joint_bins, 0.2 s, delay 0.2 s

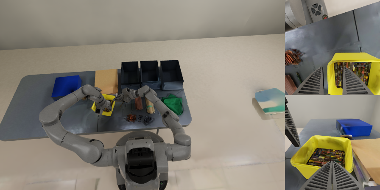R joints -24 -9 -45 -56 14 -14 57, 592 211 124, 8 89 -45, 100 -9 1, 0. L joints -51 63 130 -109 39 -55 -41, 481 259 150, 19 -6 -98, 27 96 -1, 47. Camera -184 -6 1325, 56 -3 -83, -7 -100 -1

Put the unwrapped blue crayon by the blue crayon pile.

128 128 128 128 128 128 128 0 140 114 118 168 146 102 155 103
